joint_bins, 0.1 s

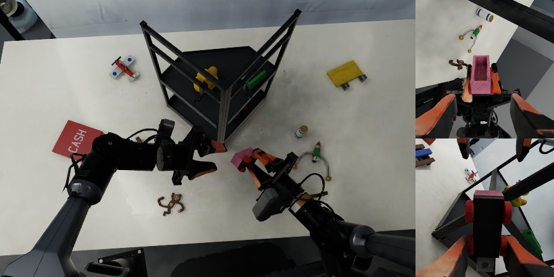R joints 54 85 -10 28 -58 -64, 238 -64 176, 79 57 -22, 48 -37 79, 38. L joints -18 84 -50 -68 66 -9, 241 33 226, 4 -89 -46, 48 -38 79, 55. Camera 73 59 874, 31 -2 -95, -8 -100 -1

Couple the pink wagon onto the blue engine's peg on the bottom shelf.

127 128 128 127 128 128 70 128 128 128 128 128 128 142
